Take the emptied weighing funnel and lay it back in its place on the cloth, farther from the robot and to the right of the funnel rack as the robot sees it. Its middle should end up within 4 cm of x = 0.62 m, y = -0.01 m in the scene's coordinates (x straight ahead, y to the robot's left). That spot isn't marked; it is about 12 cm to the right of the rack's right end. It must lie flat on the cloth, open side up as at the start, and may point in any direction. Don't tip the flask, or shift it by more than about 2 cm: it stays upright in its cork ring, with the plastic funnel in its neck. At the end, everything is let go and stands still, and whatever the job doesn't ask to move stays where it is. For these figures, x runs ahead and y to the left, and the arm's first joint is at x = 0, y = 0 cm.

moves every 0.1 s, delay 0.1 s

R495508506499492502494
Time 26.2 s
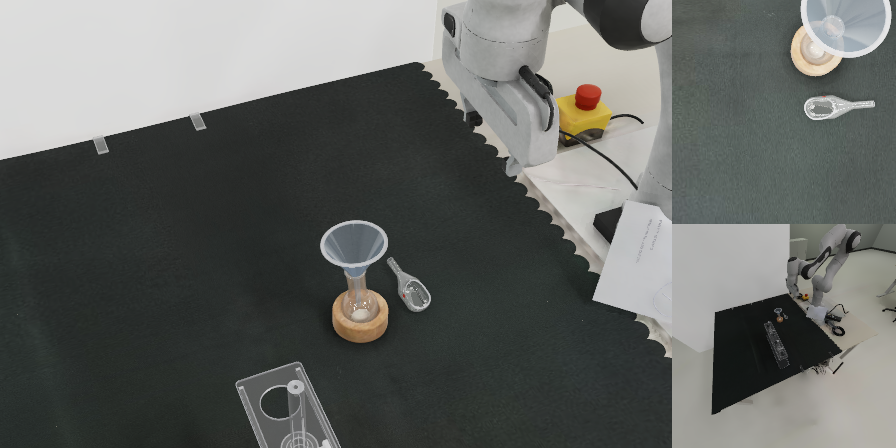C544 R544663450503600501466500594079e649574491

R491516511498484504494
R485528519496477506495
R481533522495471507500
R479536524493469507492
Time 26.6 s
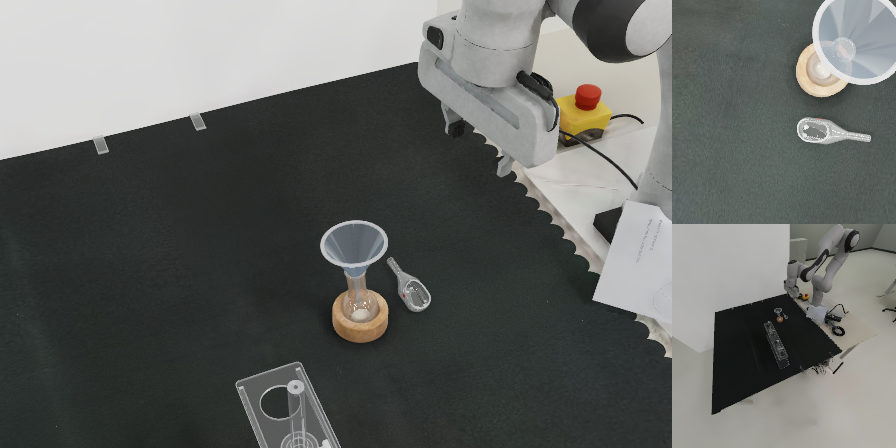C544 R540670455496600497441500580068e646573493

R479536524492468506500
R479536523491468505493
R479536522491468504500
R480536521491468503492
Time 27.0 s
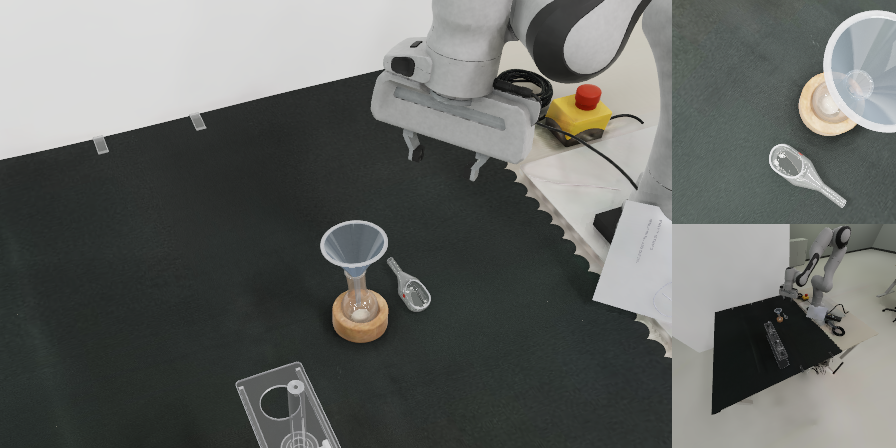C544 R532685465492598484410500543058e631570496

R479537521490467502500
R478539522489465501492e433500479
R476543525489463500500e422503435
R478542525490464499493e422511400
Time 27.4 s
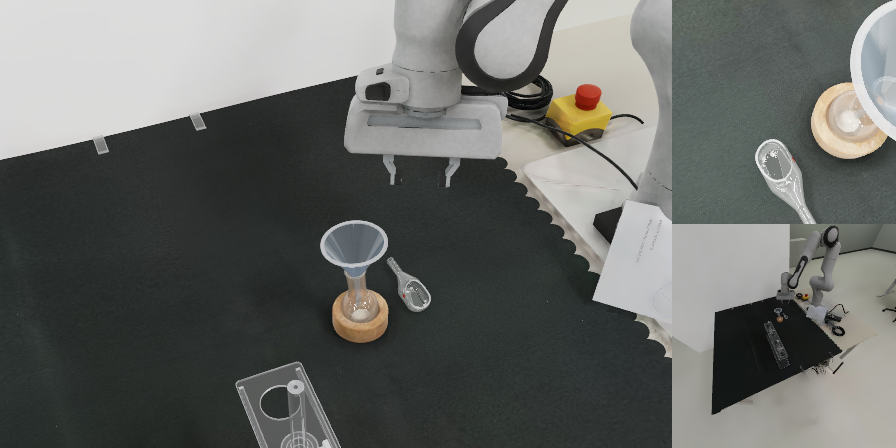C544 R527698472500596471400501505047e612570493

R479537518490468500500e429518398
R474540519488463502500e420535394
R472539515490470503496e428542412
R475542513491478502500e434545435
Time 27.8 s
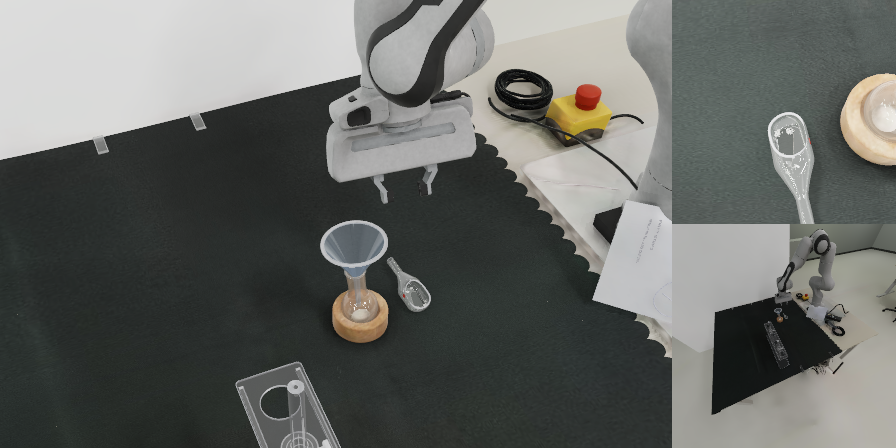C544 R523709478514593465404504472039e591574472

R484531507495489501500e457532465
R494511501498498500505
R499491496
R501496500
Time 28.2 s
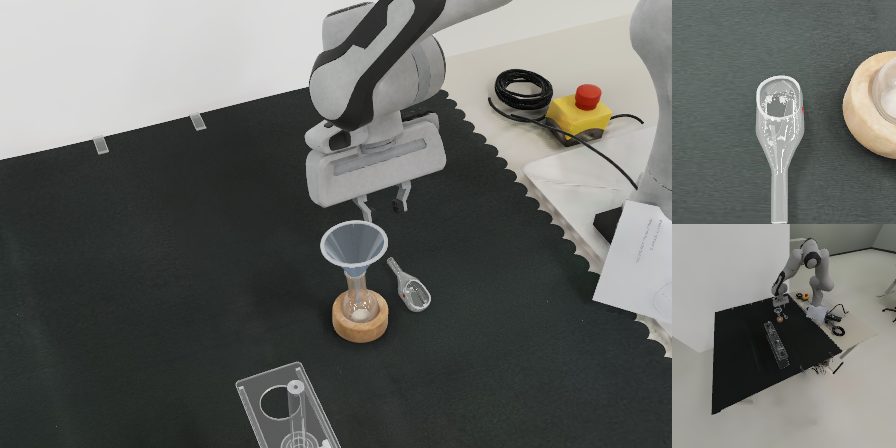C544 R518718481518590461409500458033e576584457

R502503503
R499502500
hold
hold
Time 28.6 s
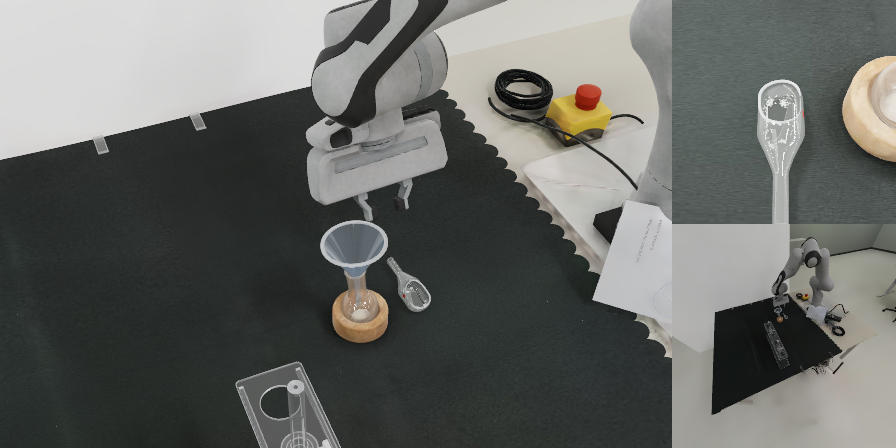C544 R518718481518590461409500458033e576584458

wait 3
R503511496
R506521492
R508535489
R506538488
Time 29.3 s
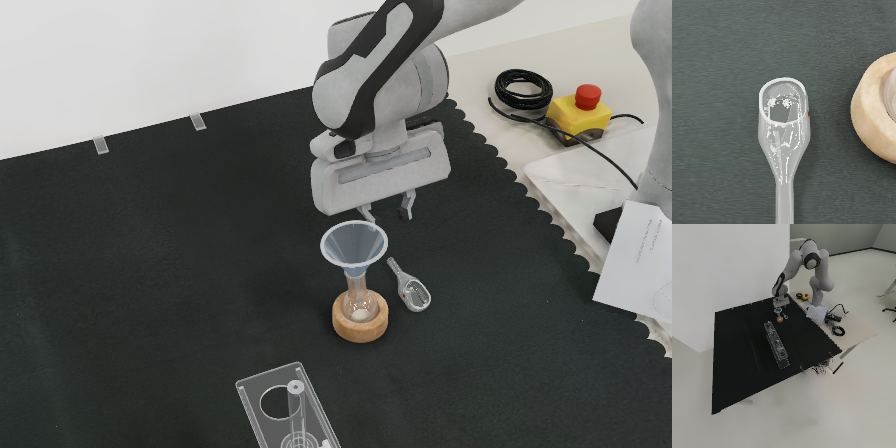C544 R520724479518590461409501459033e574587456

R504534488
R503527489
R502517492
R501513495e493506501
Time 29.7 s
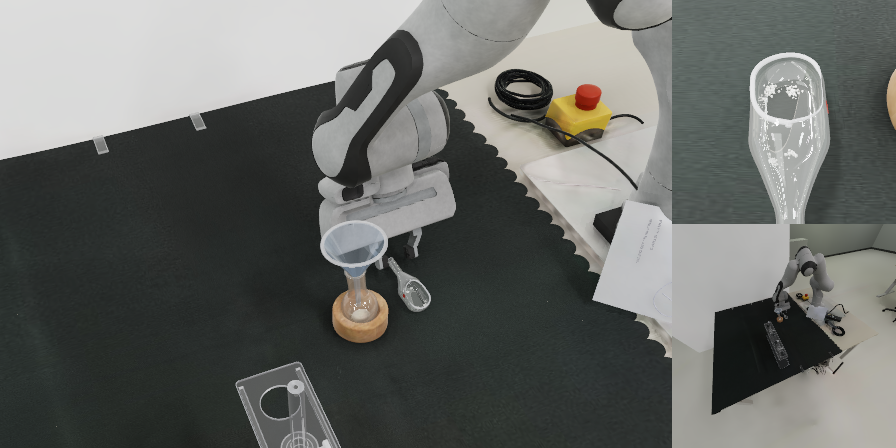C544 R522737474518590461409501458033e567595450

R499506498e496502504
R499502500
hold
hold
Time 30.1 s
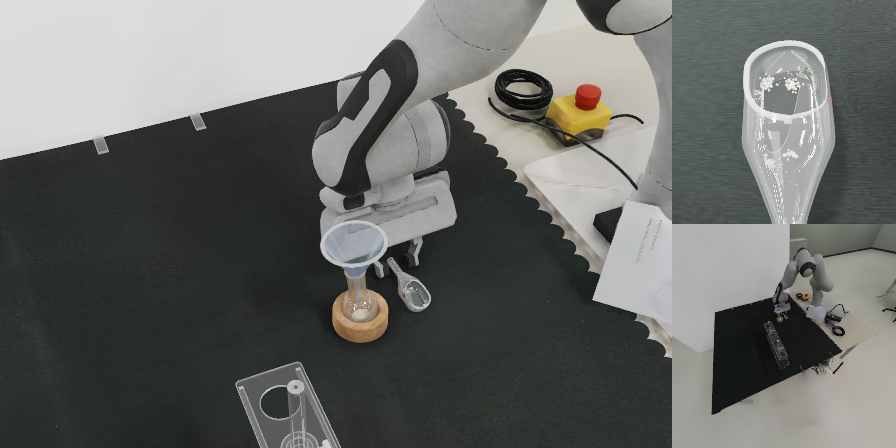C544 R523740473518590461409500459033e565596451

hold
R500499499500499500495
R500499499500499500495
R500500499500500500493
R500500500500500500493
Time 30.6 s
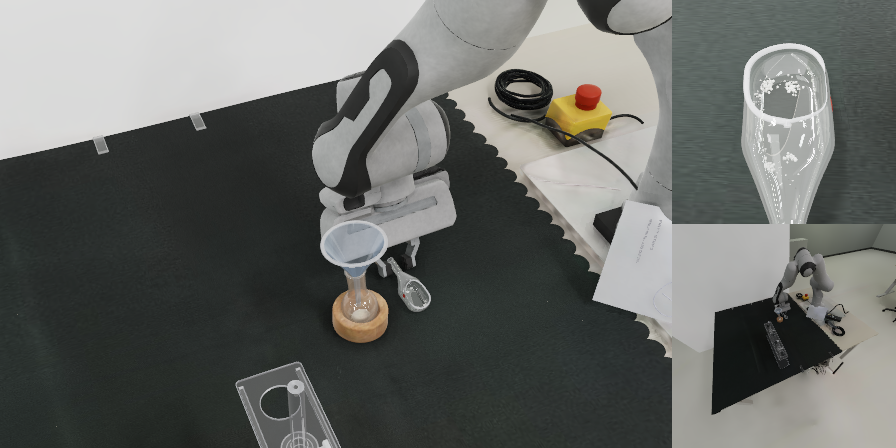C544 R523739473518590461409500458025e565596450

R500500500500500500493
R500500500500500500493
R500500500500500500495
R500500500500500500494
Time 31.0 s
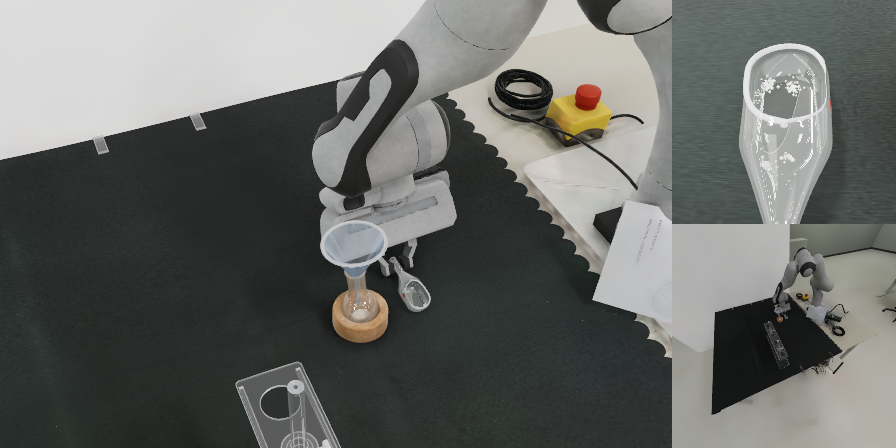C544 R523739473518590461409500458013e565596450

R500500500500500500495
R500500500500500500495
R500500500500500500495
R500491503500500500506
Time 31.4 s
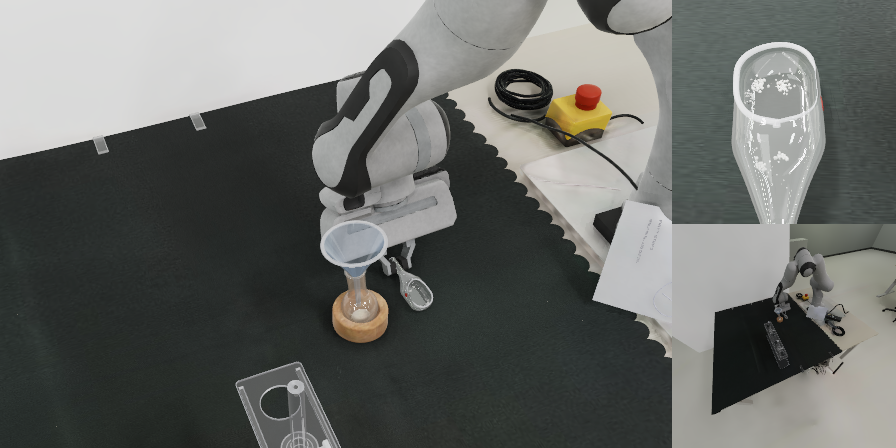C544 R523739473518590461409500458010e566595451

R499483507
R499470510
R499466511
R499466510
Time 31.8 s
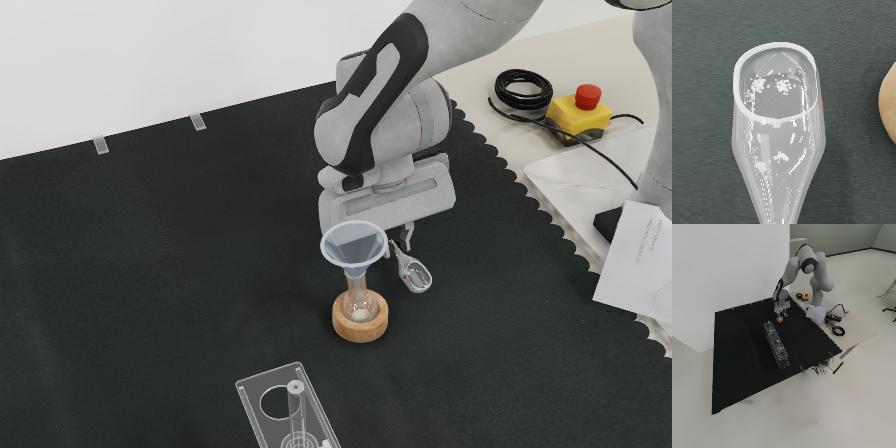C544 R522731476518591461409500458010e570590454

R498469509
R500483505
R501495501
R502503499
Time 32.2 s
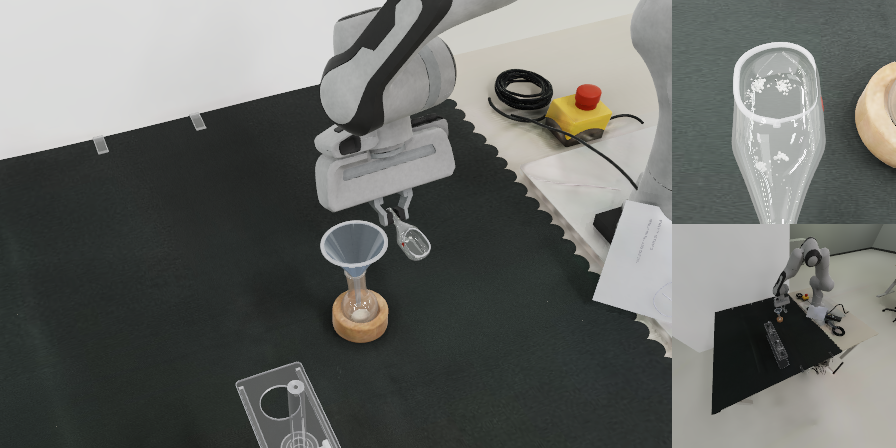C544 R521721479518590461409500458010e576583459

R500502499
hold
hold
hold
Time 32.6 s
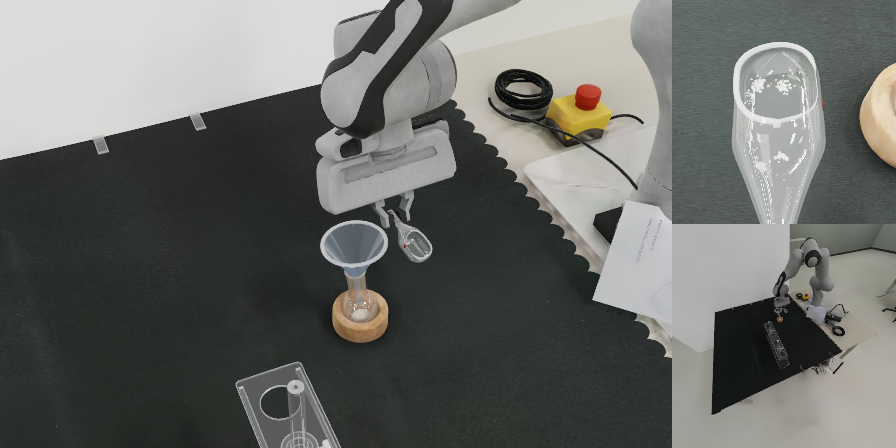C544 R521721479518590461409500458010e577583459

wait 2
R497484504
R494469509
R488450510
R486445510
R474449502
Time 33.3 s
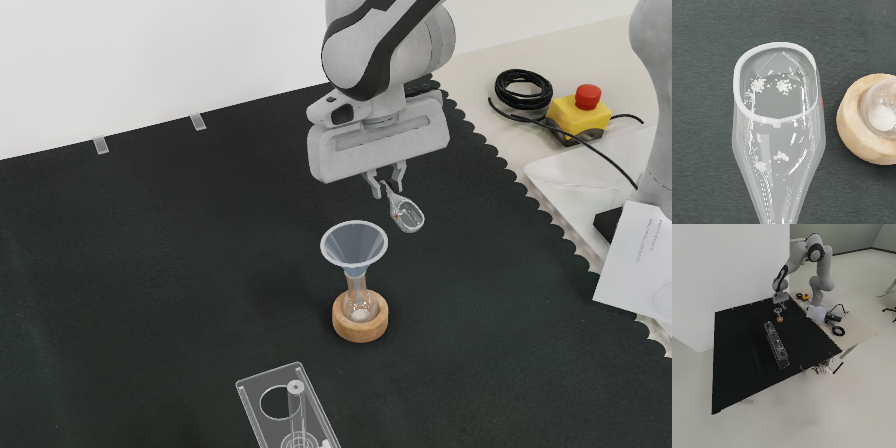C544 R517707483517590461409499458010e584578465

R466455495
R455472484e487507490
R452485476e475515479
R450502470
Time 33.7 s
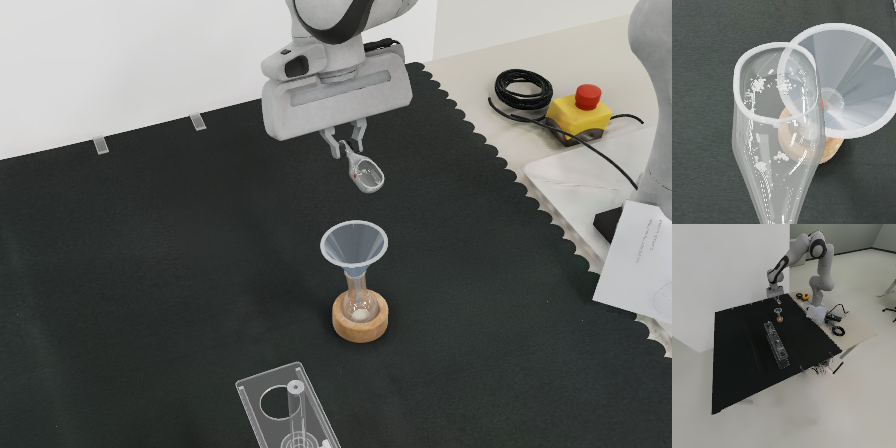C544 R501691480517591461409499458010e586576468

R451508467
R454515465
R458518465
R462524464
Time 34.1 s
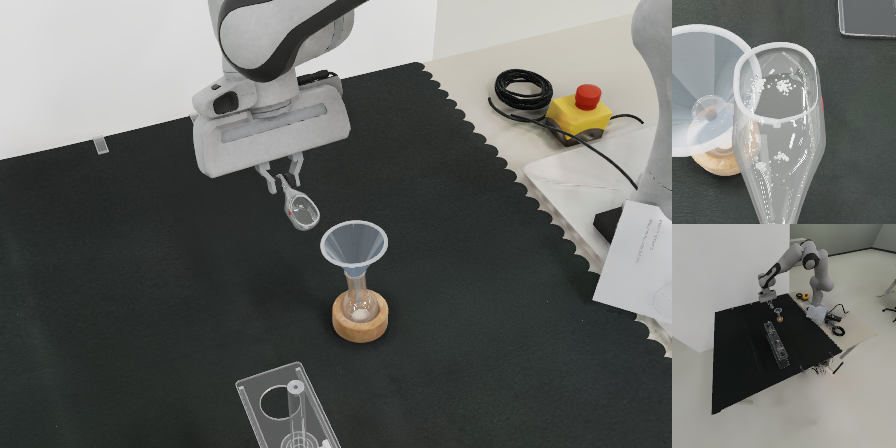C544 R481696466518591462409500458010e572588457

R465527461e472531490
R471532460e475530492
R474534461
R486540463
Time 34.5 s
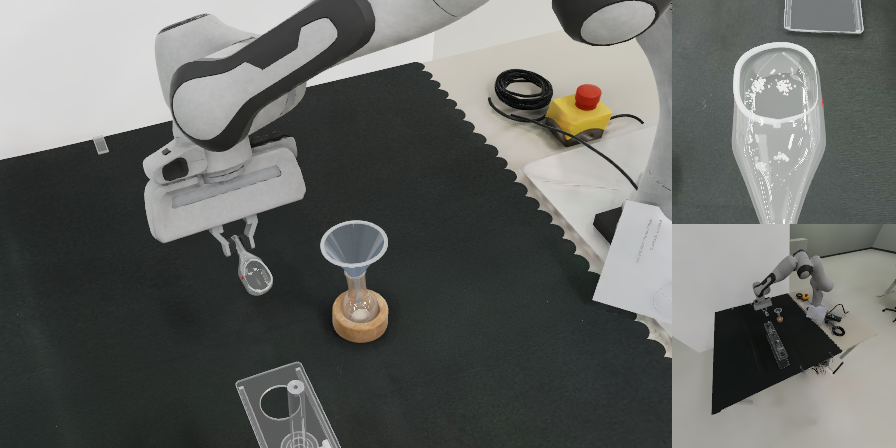C544 R468708449518590461409500458010e561601451

R494544462
R506544471
R512543478
R514535488
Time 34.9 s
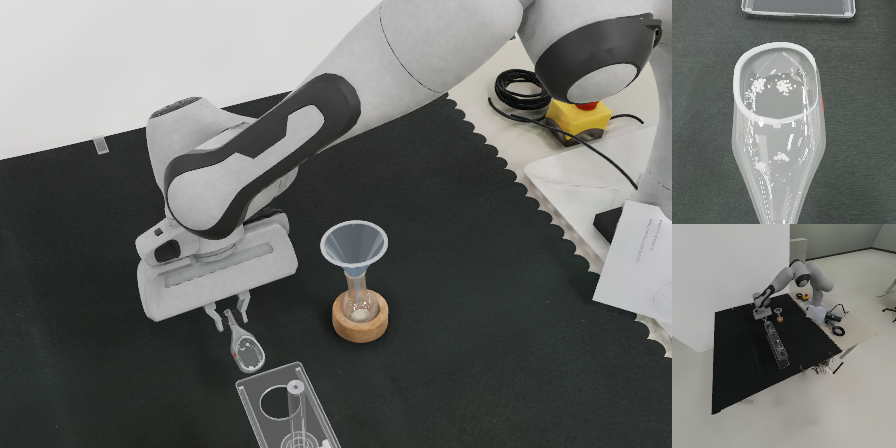C544 R467727435519590462409501458010e556613445

R511529493
R506518496e496504503
R504512498e496502505
R501504500
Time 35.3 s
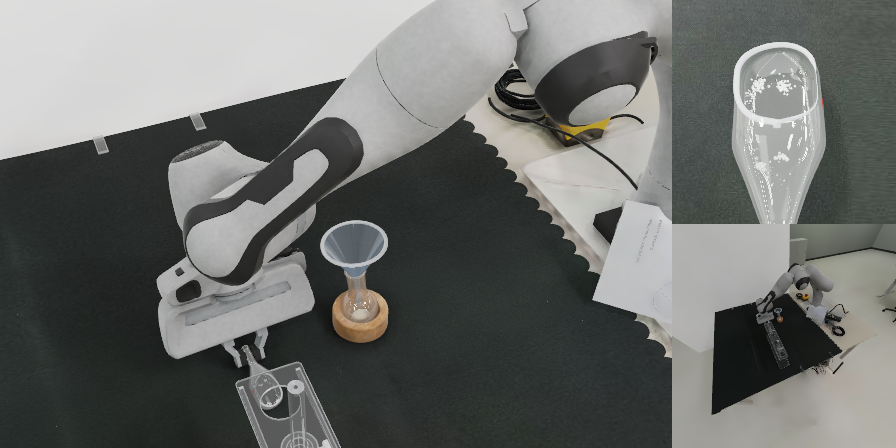C544 R472739431518590461409501458010e554617443

hold
hold
hold
R500499501501500500527
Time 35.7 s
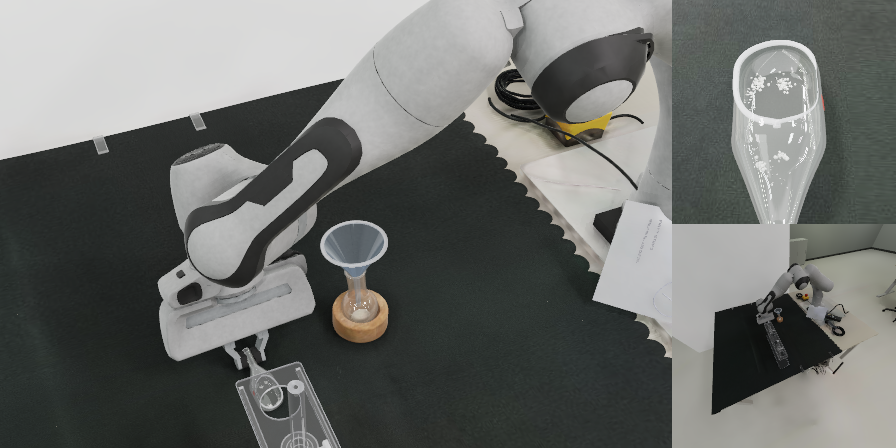C544 R472739432518590461409500458010e554617444

R500499500500500500527
R500499500500500500518
hold
hold
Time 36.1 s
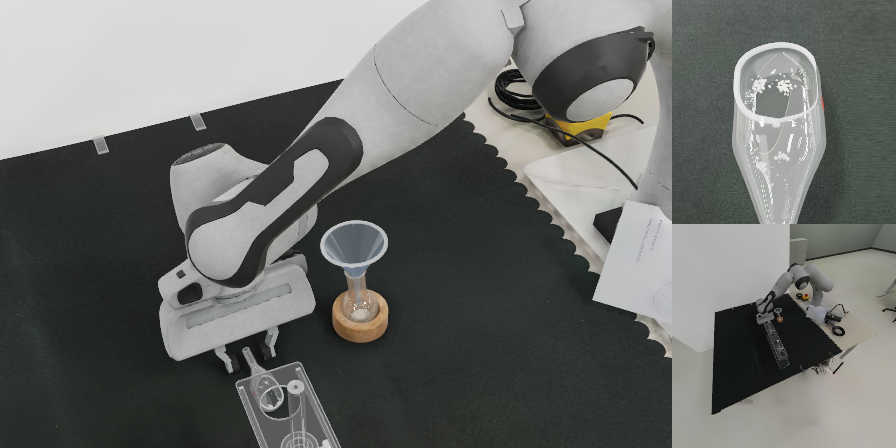C544 R472739432518591462409501458037e554616444

hold
R497489504
R495478509
R494465515
R494461517
R494465515
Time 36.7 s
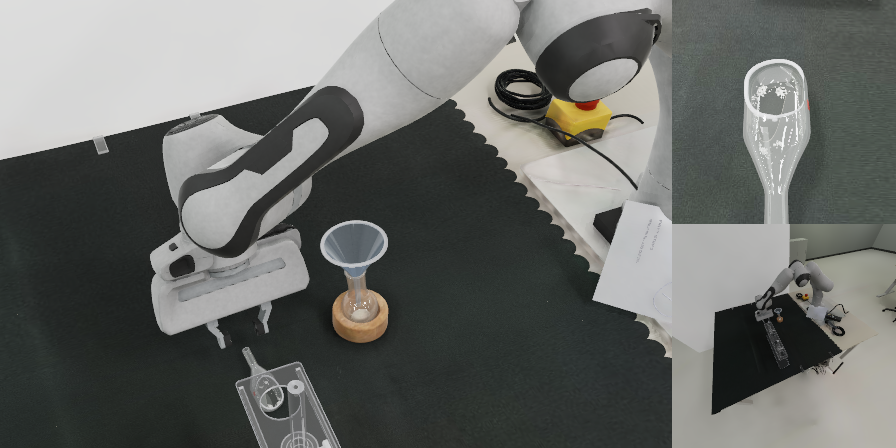C544 R469729436518591461409500458037e556611446

R495469513
R498484507
R500496502
R502504499
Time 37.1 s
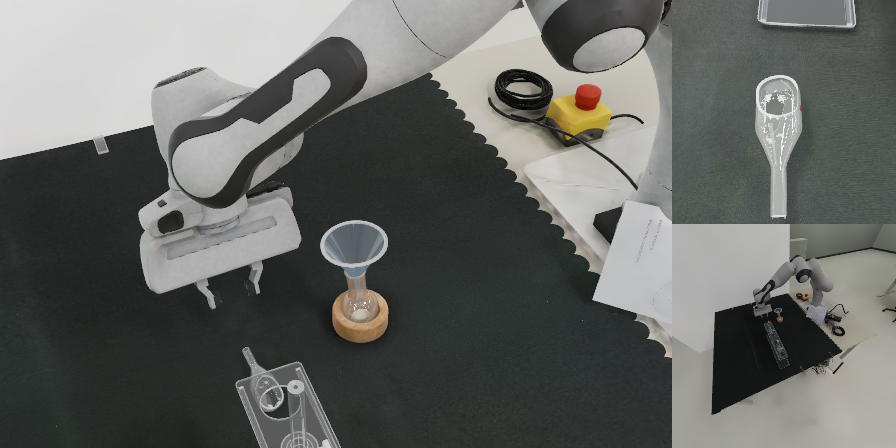C544 R467718441518590461409500458037e558606449

R501503499
hold
hold
hold
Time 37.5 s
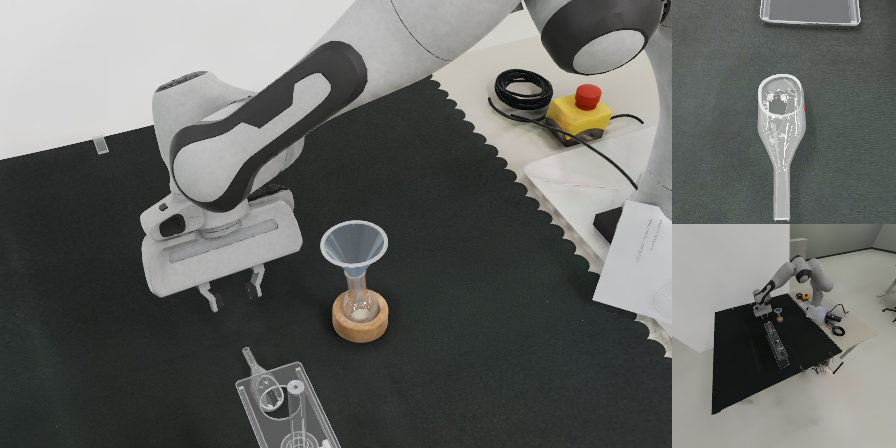C544 R468719440518590462409500458037e558606449

hold
hold
hold
hold
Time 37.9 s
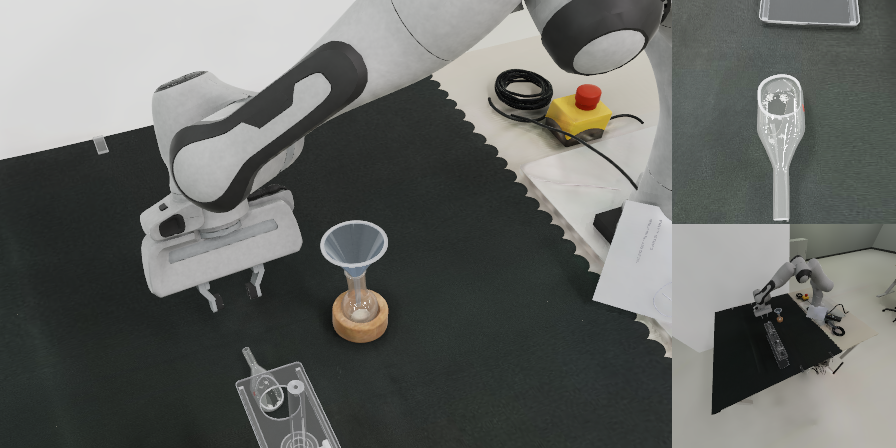C544 R468719440518591462409500458037e558606449

hold
hold
hold
hold
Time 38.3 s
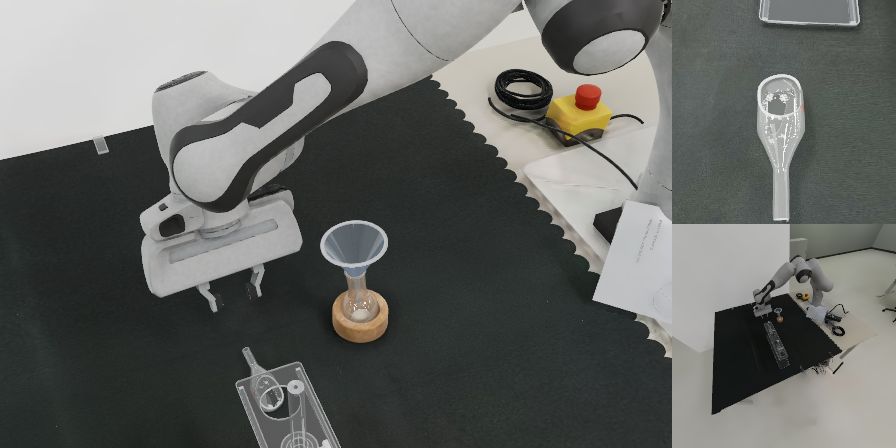C544 R468719440518591462409500458037e558606449

hold
hold
hold
hold
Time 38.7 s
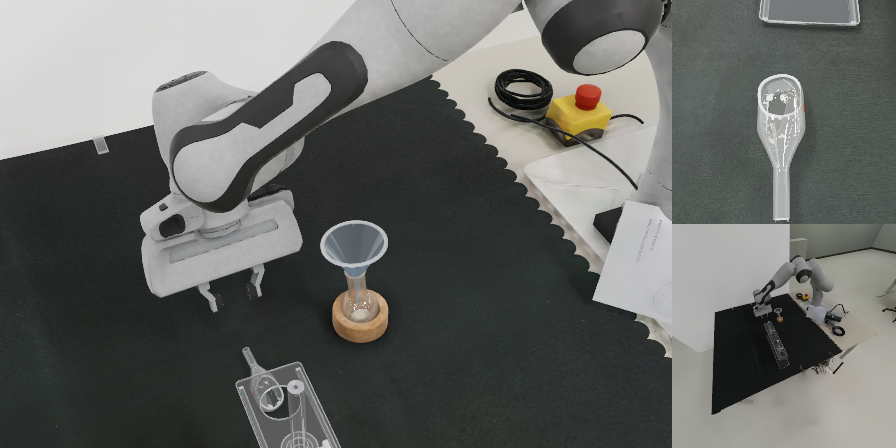C544 R468719440518591462409501458037e558606449

done
